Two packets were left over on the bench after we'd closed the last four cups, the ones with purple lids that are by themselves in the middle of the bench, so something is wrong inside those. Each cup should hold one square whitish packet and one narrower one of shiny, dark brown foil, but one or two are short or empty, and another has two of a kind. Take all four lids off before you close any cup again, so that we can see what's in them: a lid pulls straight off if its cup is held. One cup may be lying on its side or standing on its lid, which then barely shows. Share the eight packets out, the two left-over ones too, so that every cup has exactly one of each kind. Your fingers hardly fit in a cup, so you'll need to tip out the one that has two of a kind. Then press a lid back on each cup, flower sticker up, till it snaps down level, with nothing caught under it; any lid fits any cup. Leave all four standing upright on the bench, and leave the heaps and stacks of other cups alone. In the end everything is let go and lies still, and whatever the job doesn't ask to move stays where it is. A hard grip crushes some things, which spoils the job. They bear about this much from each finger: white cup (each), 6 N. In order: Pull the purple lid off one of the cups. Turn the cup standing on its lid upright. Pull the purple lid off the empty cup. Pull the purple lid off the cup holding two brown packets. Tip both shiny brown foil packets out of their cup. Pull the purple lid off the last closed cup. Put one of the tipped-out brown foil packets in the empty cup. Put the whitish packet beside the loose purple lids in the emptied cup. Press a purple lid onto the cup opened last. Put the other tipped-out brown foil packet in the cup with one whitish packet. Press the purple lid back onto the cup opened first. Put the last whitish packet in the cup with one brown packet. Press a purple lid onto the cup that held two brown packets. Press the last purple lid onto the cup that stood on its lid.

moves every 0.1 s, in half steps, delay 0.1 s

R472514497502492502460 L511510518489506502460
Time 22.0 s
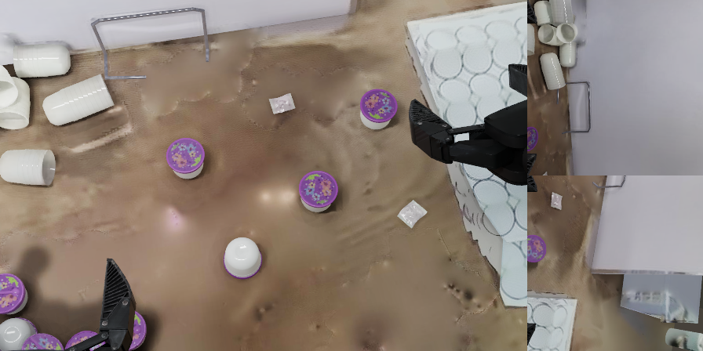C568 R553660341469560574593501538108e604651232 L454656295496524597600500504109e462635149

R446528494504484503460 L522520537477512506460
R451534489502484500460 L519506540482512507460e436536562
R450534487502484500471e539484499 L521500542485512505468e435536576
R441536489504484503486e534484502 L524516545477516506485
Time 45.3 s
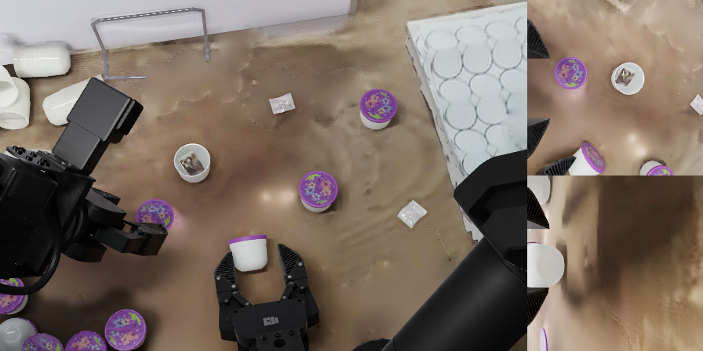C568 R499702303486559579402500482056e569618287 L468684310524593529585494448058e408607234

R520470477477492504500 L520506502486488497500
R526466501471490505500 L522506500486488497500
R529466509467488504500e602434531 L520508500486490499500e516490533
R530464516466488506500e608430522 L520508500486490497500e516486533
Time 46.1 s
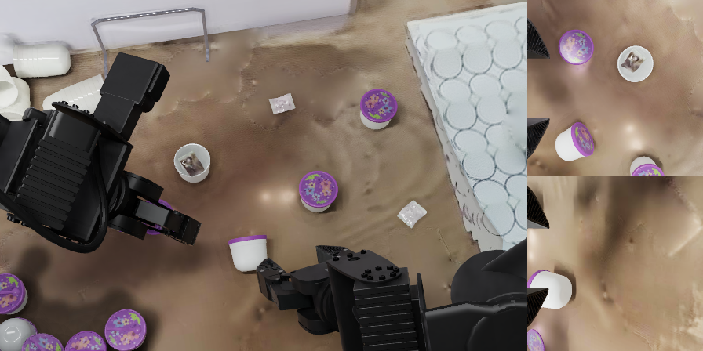C568 R510694299474587543405485471057e600597293 L476686309523596513592483464058e416607245

R528460525471488505500 L520508502484488497500
R530464528469490504500 L518508501486488499500
R531466530469490504500 L518508499486490499500
R517474528472536511500 L520508500486490497500
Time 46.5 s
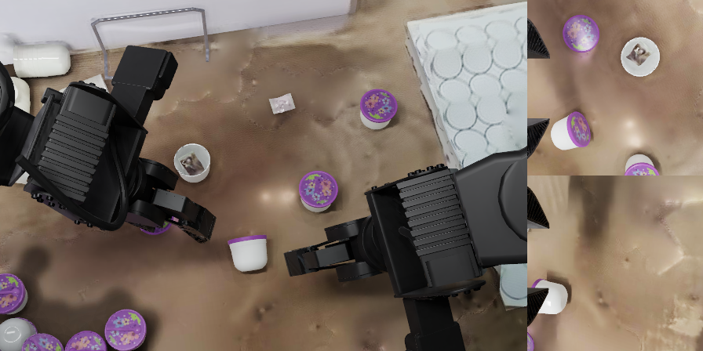C568 R517688300468594516409475467057e612585291 L480687309524597504594478473058e420607250

R506486521472582511500 L520508500486488497500
R501500494467594512500 L518510499486488499500e520490524
R498502489467592514500 L520510500486490499500e522490524
R498502489467594512500 L518508501486490499500
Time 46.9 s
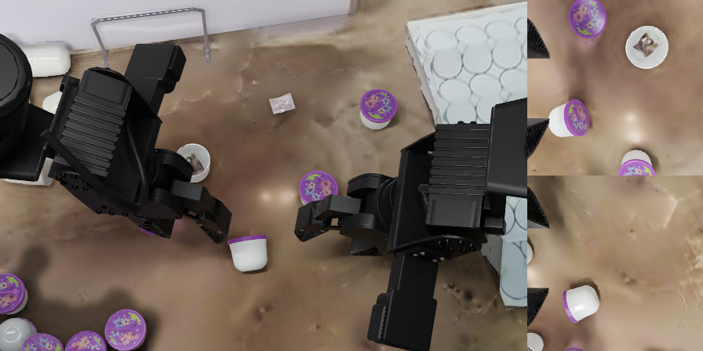C568 R518686305468594513410466525057e618589288 L484689308526596496595474483058e424606254

R496500491467594512500 L518508499486488499500
R490496488467592514500e486582485 L518508499486488499500
R490496490469592515500e478602478 L518508499486490497500
R488496490467594516500 L520508502486490497500
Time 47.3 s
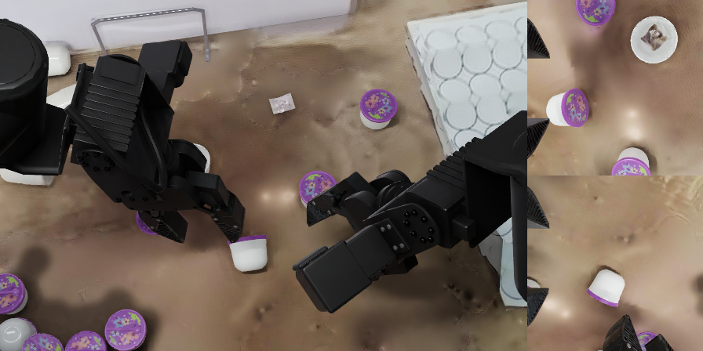C568 R520686305470594514452473584057e617602285 L488690308528595489596471494058e429606258

R488496490467594516500 L518510499484488499500
R489496494469588515500 L518508499486490499500
R489498496471578513500 L514508501488492500500
R497490508474578511500e471530491 L512506500492492501500
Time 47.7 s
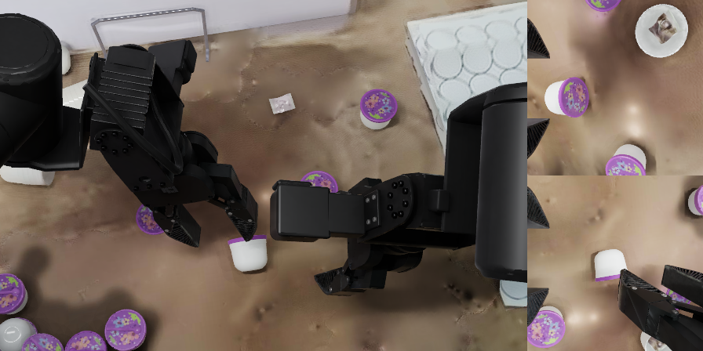C568 R519687303469594512505489599057e609622279 L492691308531593481595470504058e434607261

R497484506480562509500e483518495 L513506498492492501500
R497482504484544507500e492504501 L513506498490494498500
R499484508489526504500 L514508499490494498500
R500494510498510502500 L507508497494496501500
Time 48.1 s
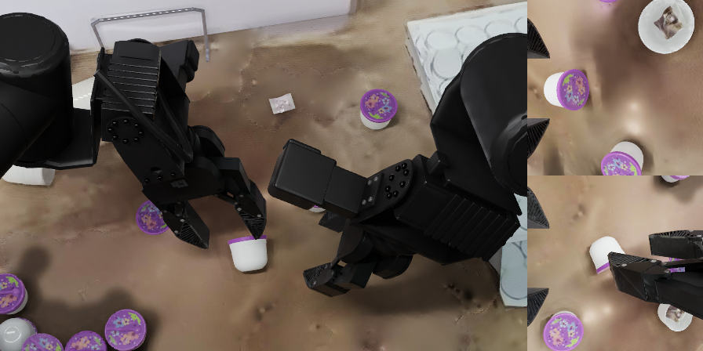C568 R519686303469594512533499594057e607623278 L495691308532592477595469510058e438607263

R497498504 L502506498
Re503492505
Re501490506
hold
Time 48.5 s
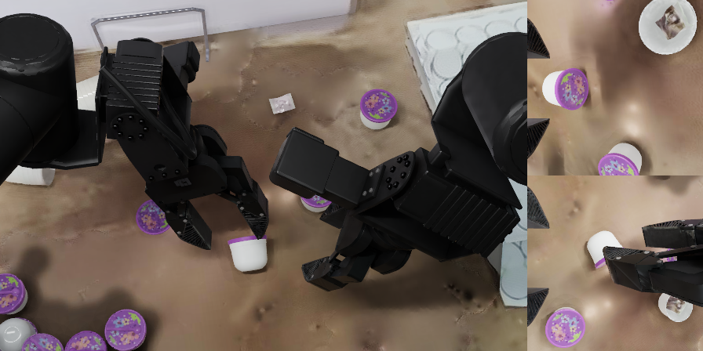C568 R518686304469594512536500593057e608623279 L495692308532591476595470512058e439608264

hold
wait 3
L507520495500502500500
L513536494500504500500
L516540493500506498500
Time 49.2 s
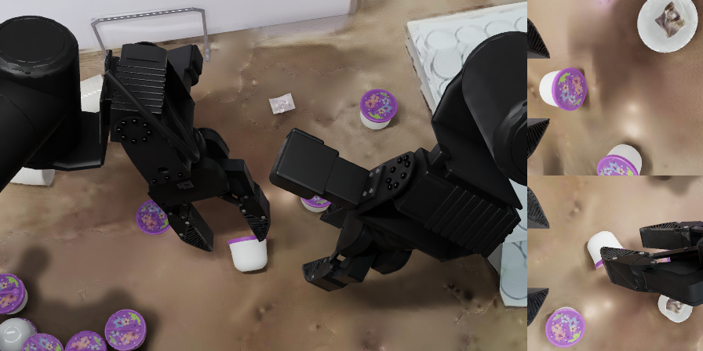C568 R518686304469594512536500593057e608622279 L496695307532592475595470511058e441608264

L511530498
L504518499
L504514499
L507514497
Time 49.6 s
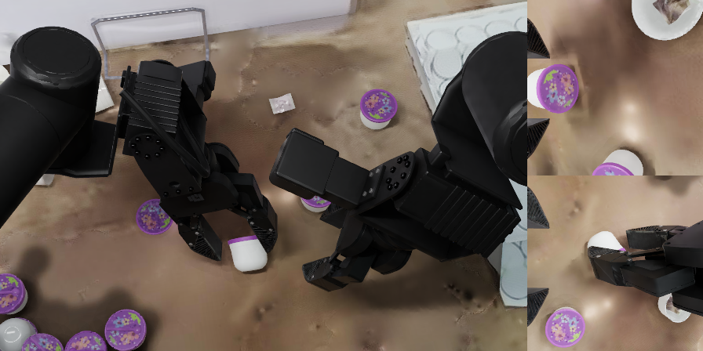C568 R518686304469594512536500593057e608622279 L498700306532591475595469509058e445611265

L507514497
L507514497
L504514499
L505514497
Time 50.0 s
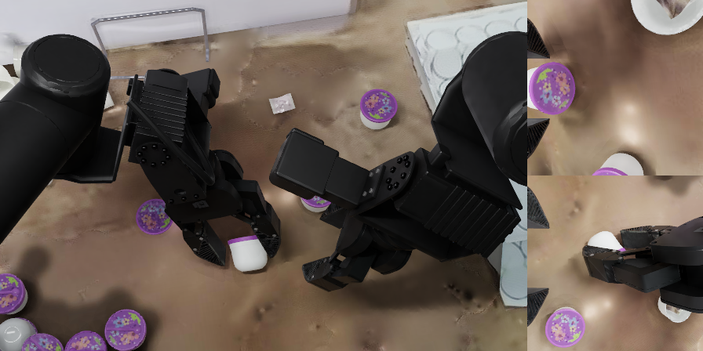C568 R518686304469594512535500593057e608622279 L499703306532591475595469509058e446612265

L504510499
L504506501e509498504
hold
hold
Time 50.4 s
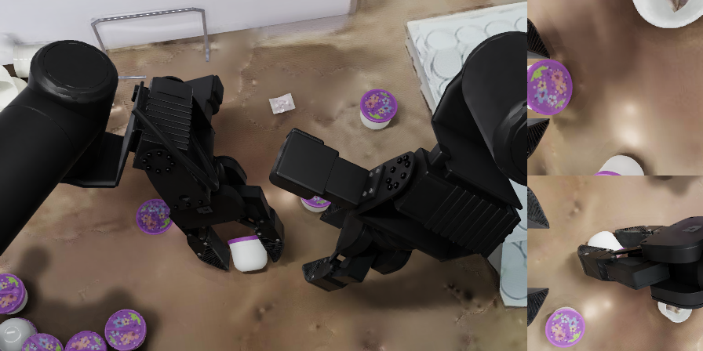C568 R518686304469594512535500593057e608622279 L500705305532591475595469509058e447613265

hold
hold
hold
hold
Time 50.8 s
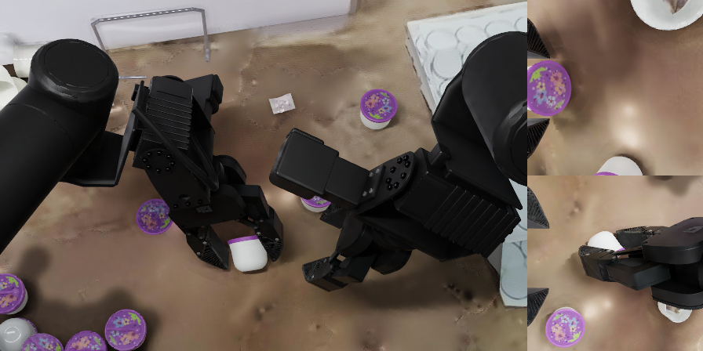C568 R518686304469594512535500593057e608622279 L499705305532591475595469509058e447613265

hold
L500498500500502500484
L500498500500502500484
L498500500500502502487
L498502498500500502494
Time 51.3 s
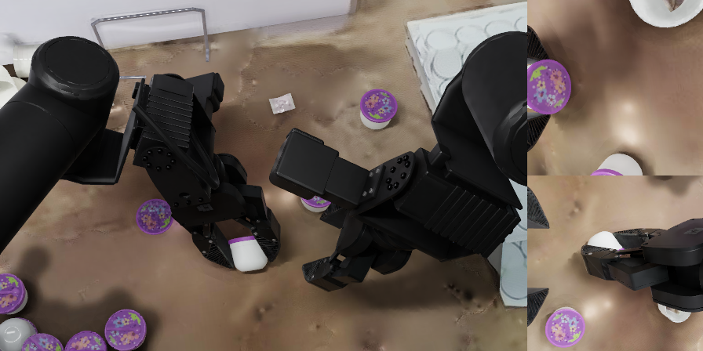C568 R518686304469594512535500593057e608622279 L500705306532591475595469508046e448612265

hold
hold
hold
hold
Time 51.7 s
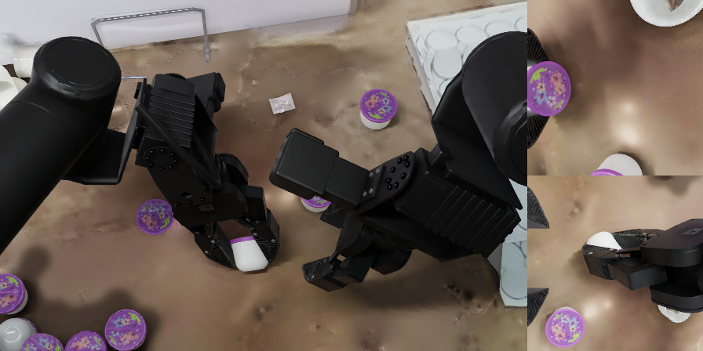C568 R518686304469594512535500593057e608622279 L500705305532591475595470508044e447612265

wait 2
L498484502502500500500
L498468502506502499500
Re508474514 L501472508522502500500
Re511466518 L502484511535504500500
R508500503 L504490503537506499500
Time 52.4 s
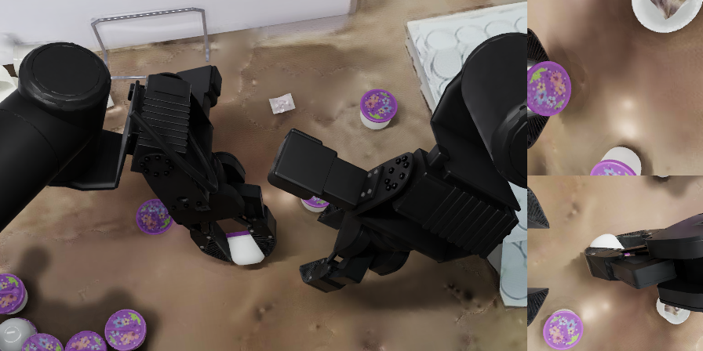C568 R518686304468594512536500593057e609620280 L498701307530594484595470505044e438612261

R504500501 L506492501537506499500
L506494503536506501500
Re505470515 L506496503536506501500
Re507464518 L506496503537504499500
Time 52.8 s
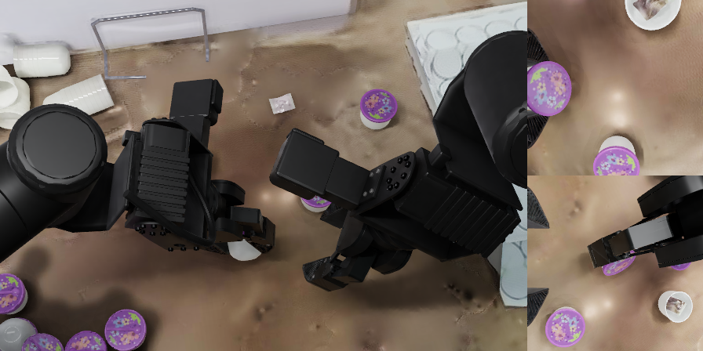C568 R518686304468594512536500593057e610617281 L498700309529595509596472493044e425614250

R506500503 L504498501537504499500
R504500501 L504500499536504501500
L506500499535506500500e477528445
Re502480511 L506500499535506500500e481528446
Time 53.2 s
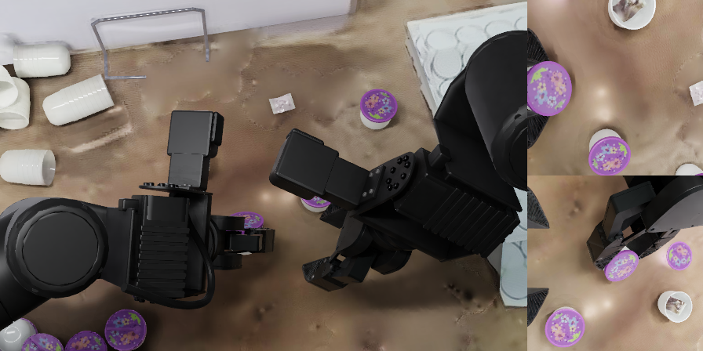C568 R518686304469594512535499594057e611613283 L498700311528590534596476483044e418617240

Re502476513 L504502501535504500500
R504498503 L504504499535504500500
L503506496535504500500
L503506496535504500500
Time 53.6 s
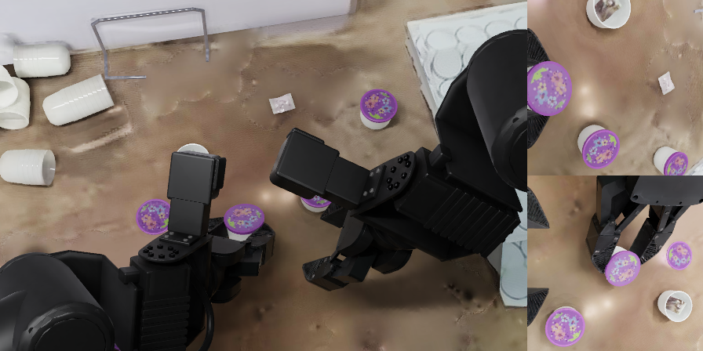C568 R518686304468594513535499594057e612610284 L498699313529577557595483475044e415621230

L503508496535504500500
L503510494535504500500
Re499486508 L501512496534504502500
R474502511e472488519 L499516496528504503500
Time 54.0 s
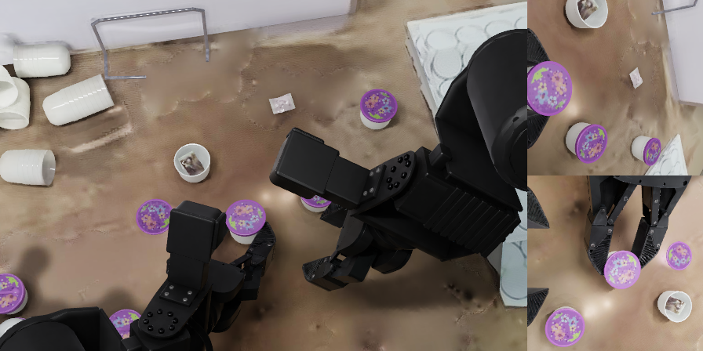C568 R518686304468594512535500593057e611610285 L498699314530559575595491469044e414626222

R447500525 L501514496522504502500
R430498526 L502510498520502500500
R452498518 L502510498514502501500e512520480
R463500516 L503516496506502501500e511518486
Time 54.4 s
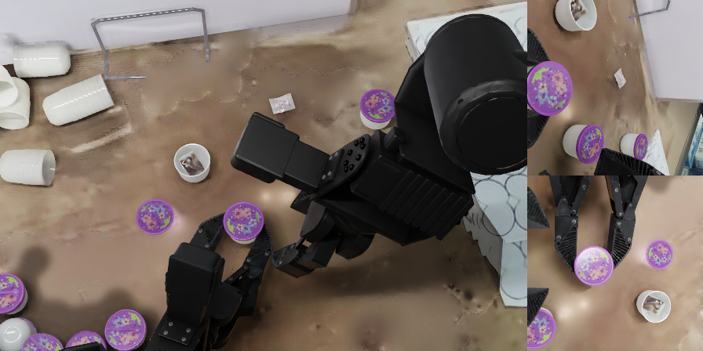C568 R509686308468594512536500593057e603609289 L498700314531546583594498466044e416629218

R465500516 L500514502
R463500514 L500512502504500499500
R472500511 L502508502
R478500510e474486511 L502510500
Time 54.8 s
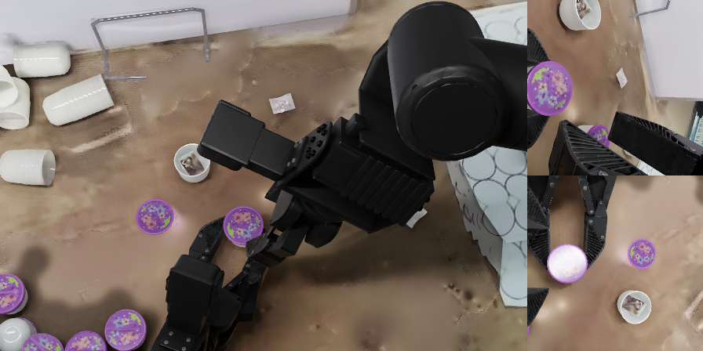C568 R502686311468594512536500593057e596609291 L497703314531544585594499466044e418632216

R482500509e480486511 L504506501
R486500508 L504504501502502500500
R485500505 L504504501
R485500505 L502506500
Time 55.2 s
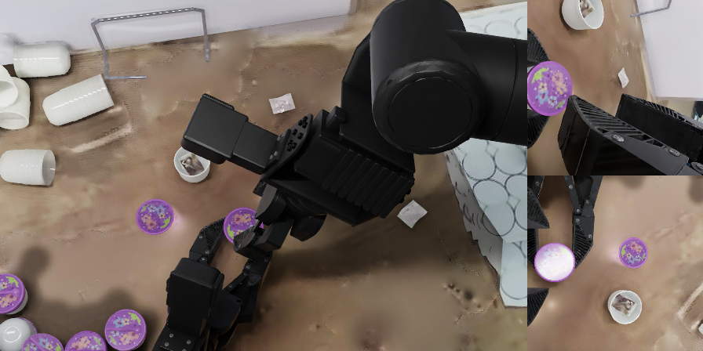C568 R499686312469594512536500593057e592607292 L497704314531543585594499466044e418633216

R485500505 L504506501502500500500
R489500504 L502506498
R493500503 L502506498
L502506498
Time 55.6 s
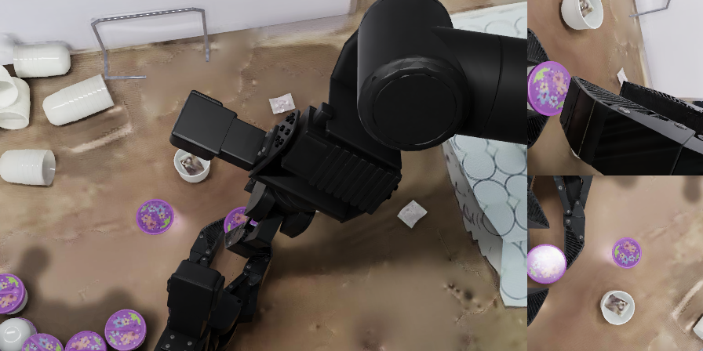C568 R497686313469594512536500593057e590607293 L497704314531542585594500466044e419633216

L502504498
L502504498
L502504498
L503504496
L503504496
L502504498
L502504498
L502504498
L502502498
L502502498
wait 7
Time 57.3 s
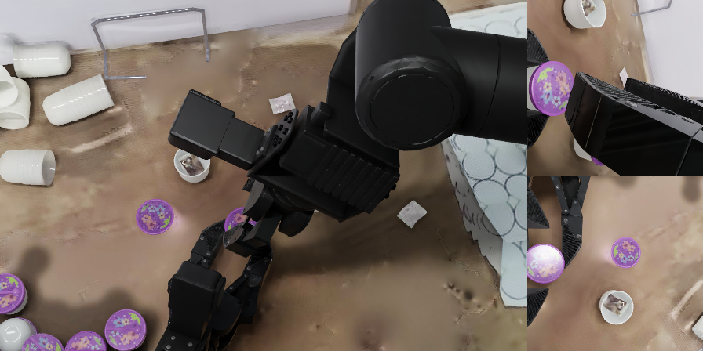C568 R497686313469594512536500593057e590607292 L498705314531542585594500466043e419633216

hold
R500522500 L500500500500500500505
R500540502 L500500500500500500505
R500546498 L500500500500500500505
R498536498
R498522498
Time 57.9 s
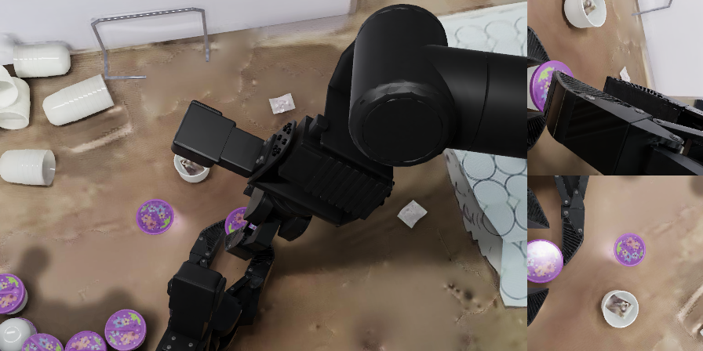C568 R497692314469594513535499594057e589609292 L498705314531542585594500466047e419633216

R501518496
R500518498
R500520498
R498516498
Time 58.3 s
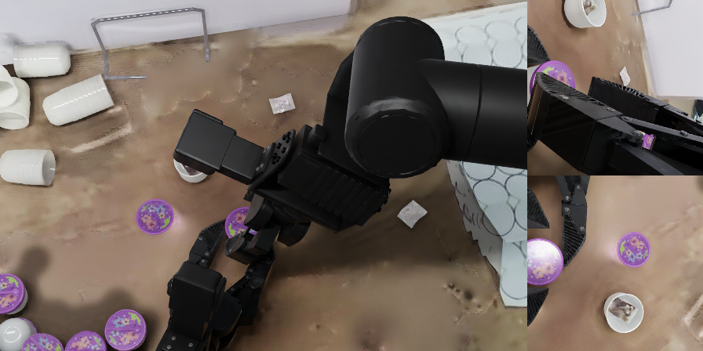C568 R497696314469594513535499594057e589611291 L498705314531542585594500466048e419633216

R498516498
R498516498
R500514498
R500508498
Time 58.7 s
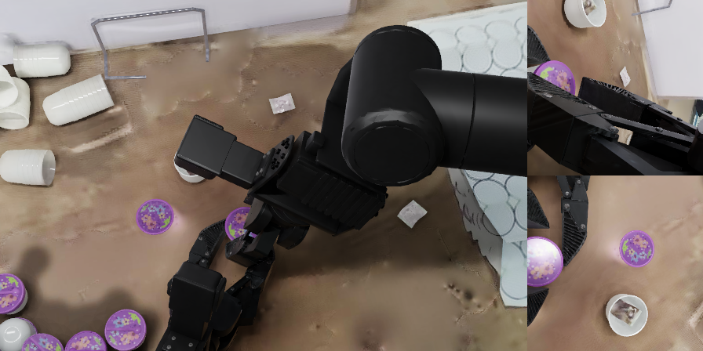C568 R497699314469594513535499594057e589612291 L498705314531542585594500466048e419633216

hold
hold
hold
R498502500500500500486 L500500502500500500493
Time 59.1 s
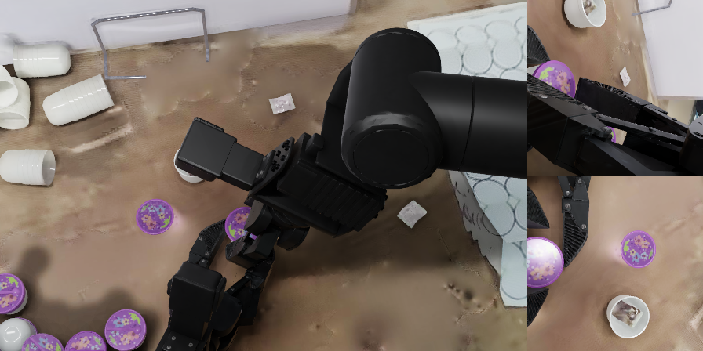C568 R497699313469594512535499594057e588612291 L498705314531542585594500466048e419633216

R500502500500500500486 L500500502500500500493
R498500498500500500489 L500500500500500500494
hold
hold
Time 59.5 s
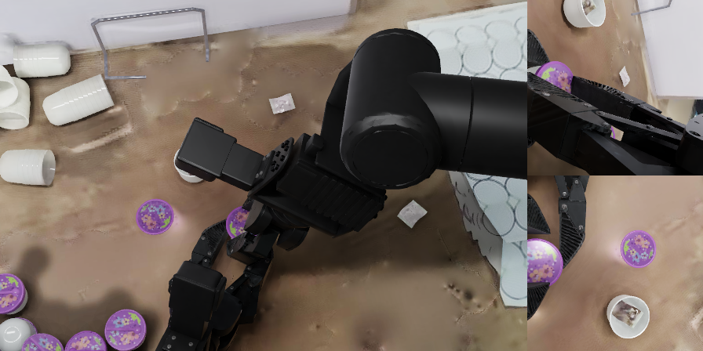C568 R497700314469594512535499594047e588612291 L498705314531542585594500465043e419633216

hold
R500486498500500500506
R500474500
R520472502
R542478506
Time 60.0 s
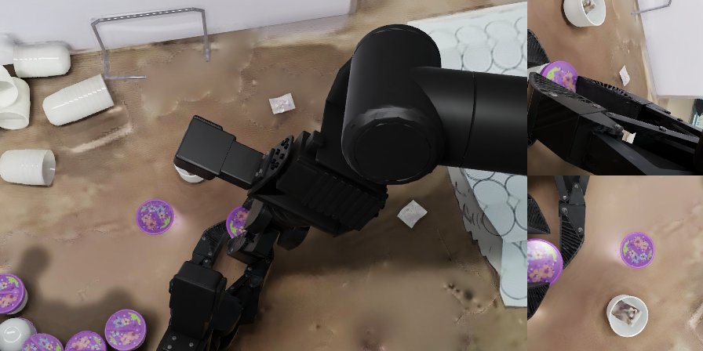C568 R497697313469594512535500594047e590612291 L498705314532542585594500465042e419633216

R562498495
R565512479
R551516479
R538520470
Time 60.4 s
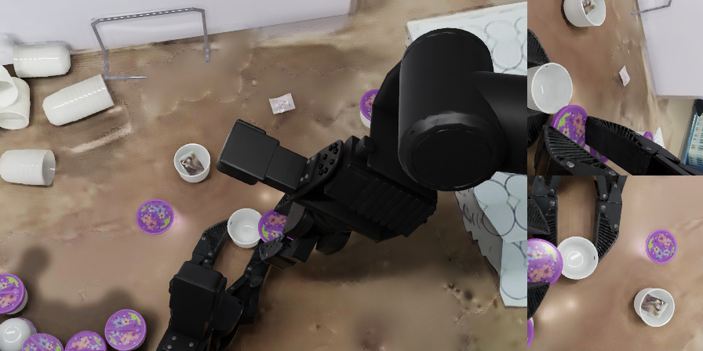C568 R508697311469594512535499594047e600611289 L498705314531542585594500465042e419633216

R527520462
R526524458
R517516473
R510518490
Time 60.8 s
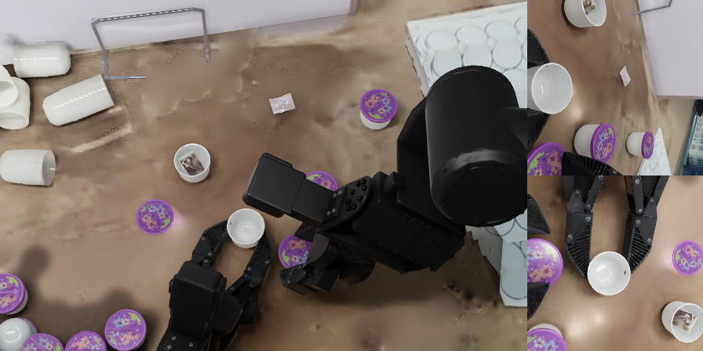C568 R513701304469594512535500594047e605613286 L498705314531542585594500465042e419633216

R504522499e500518490
R505526497e500520490
R501520496
R500514498
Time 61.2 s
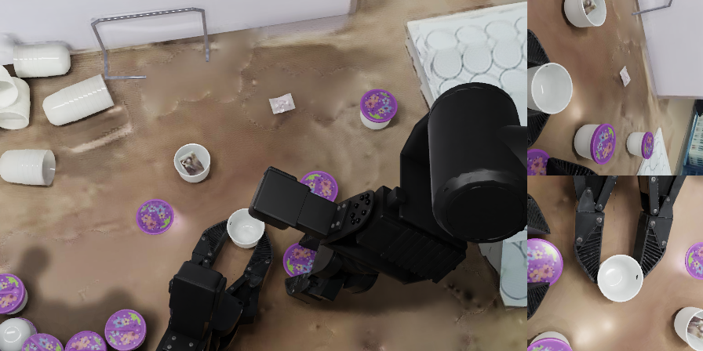C568 R514705303469594513535499594047e606616284 L498705314531542585594500465042e419633216

R500510500
R500512498
R500514500
R500516498
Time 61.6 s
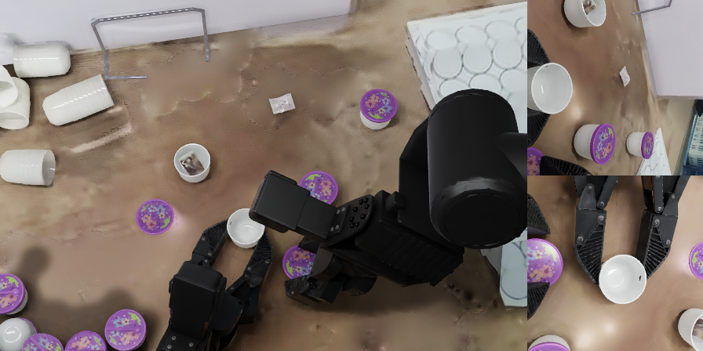C568 R514707303469594513535499594047e606617283 L498705314531542585594500465042e419633216

R500510500
R502506498
R504506499
R504506499
